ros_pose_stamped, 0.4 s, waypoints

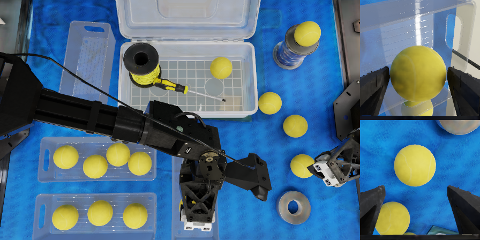R -103 -294 93, -14 23 -96, -49 83 27, 61. L -194 -19 87, -53 6 -85, -85 2 53, 53. Camera -137 10 678, 20 0 -98, 1 -100 0
right_pose: {position: {x: -0.1029, y: -0.2944, z: 0.0930}, orientation: {x: 0.260, y: -0.956, z: -0.130, w: 0.036}}
right_gripper: {position: 0.0612}
left_pose: {position: {x: -0.1942, y: -0.0190, z: 0.0874}, orientation: {x: 0.665, y: -0.694, z: -0.212, w: 0.176}}
left_gripper: {position: 0.0529}

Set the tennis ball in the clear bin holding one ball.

right_pose: {position: {x: -0.1029, y: -0.2926, z: 0.0795}, orientation: {x: 0.257, y: -0.957, z: -0.129, w: 0.034}}
right_gripper: {position: 0.0624}
left_pose: {position: {x: -0.2001, y: -0.0160, z: 0.0785}, orientation: {x: 0.664, y: -0.695, z: -0.209, w: 0.182}}
left_gripper: {position: 0.0470}
